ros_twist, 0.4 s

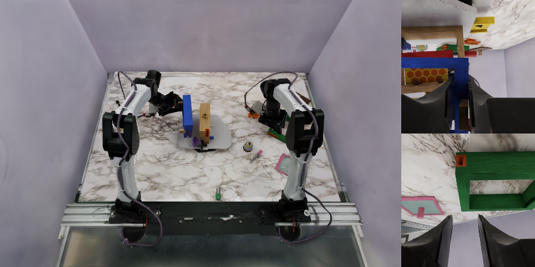R 364 -328 74, -14 -23 -96, 84 -54 1, 35. L 436 109 138, 10 -63 -77, 99 8 6, 16. Camera -162 46 951, 50 -1 -87, -1 -100 1

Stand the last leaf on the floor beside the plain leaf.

right_twist: {linear: {x: 0.000, y: 0.000, z: 0.000}, angular: {x: 0.00, y: 0.00, z: 0.00}}
right_gripper: {position: 0.036}
left_twist: {linear: {x: 0.002, y: -0.020, z: -0.017}, angular: {x: 0.01, y: 0.01, z: 0.00}}
left_gripper: {position: 0.000}
